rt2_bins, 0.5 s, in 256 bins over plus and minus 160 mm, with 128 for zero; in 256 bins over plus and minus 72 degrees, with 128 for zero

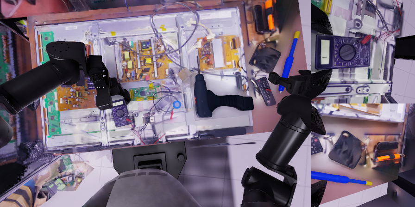R 367 -639 105, 51 -29 -81, -9 -96 28, 92. L 298 97 13, -53 -7 -84, -13 99 0, 72. Camera 273 -61 760, 2 -2 -100, -11 -99 2

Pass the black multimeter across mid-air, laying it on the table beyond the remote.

0 122 232 142 134 127 164 0 128 128 133 129 128 128 169
